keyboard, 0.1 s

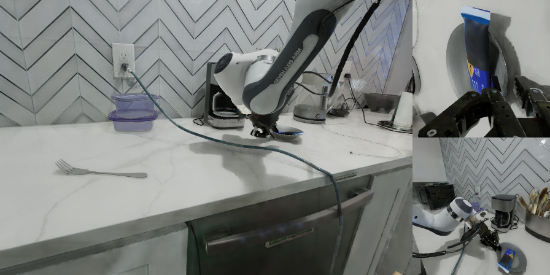R 253 227 781, 61 67 42, -53 74 -41, 24. Camera 251, 2 31 95, 100 -6 0

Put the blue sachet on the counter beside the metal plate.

-
